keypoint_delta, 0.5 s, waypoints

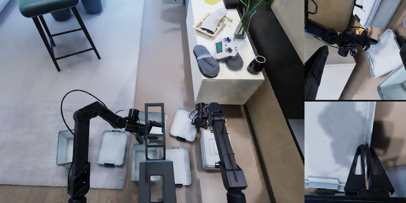R 311 1259 563, -6 100 3, 94 7 -34, 4. L 25 979 402, 93 35 -8, -35 88 -31, 92. Camera 1291, -1 85 53, 100 2 0

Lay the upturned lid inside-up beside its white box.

R500505502504500500495500504 L500500500498504499501496502
